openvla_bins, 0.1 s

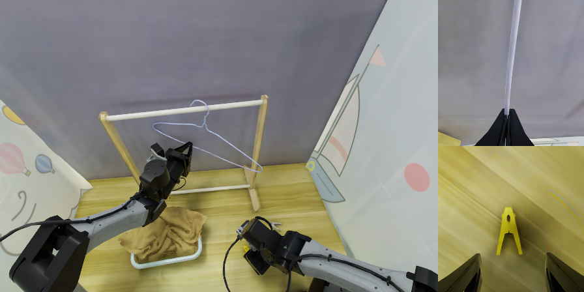R 119 345 733, -19 42 89, 73 -54 41, 56. L -101 0 763, 37 -71 59, 3 -63 -78, 3. Camera 839, -3 -64 -77

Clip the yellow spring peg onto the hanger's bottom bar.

128 128 128 128 128 128 145 126 129 128 128 128 128 0
